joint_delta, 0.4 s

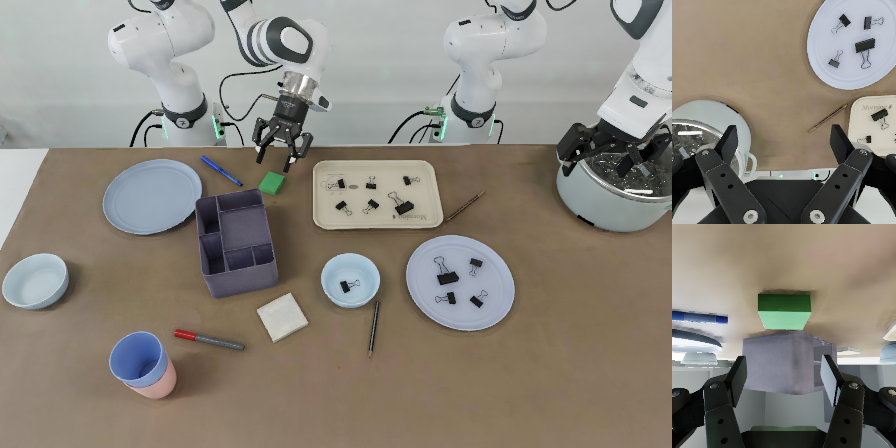R joints 31 -14 41 -159 -59 123 -41, 278 -146 61, 76 -34 -56, 40 92 -1, 68. L joints 5 -3 -8 -99 1 93 5, 529 424 307, -6 3 -100, -7 -100 -3, 88. Camera 1041 -33 886, -58 3 -81, 3 100 2

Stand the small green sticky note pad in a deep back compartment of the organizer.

R481584515513440489586501
